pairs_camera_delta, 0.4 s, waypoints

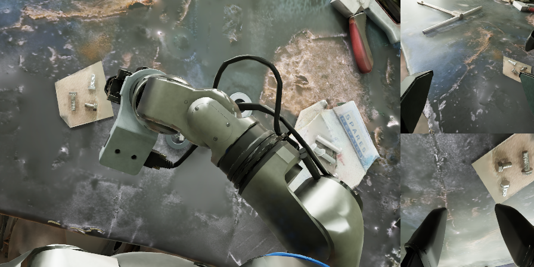R -91 -49 673, -34 -7 94, -88 -34 -34, 46. L -282 -63 508, 54 -60 59, 65 74 16, 82. Camera 705, 39 -9 -92

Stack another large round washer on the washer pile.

R: position x=+64 y=+48 z=+32 rotation rx=-7.3 ry=+2.3 rz=+15.8 grip=+1 | L: position x=+0 y=+0 z=+0 rotation rx=+0.0 ry=+0.1 rz=+0.1 grip=+1
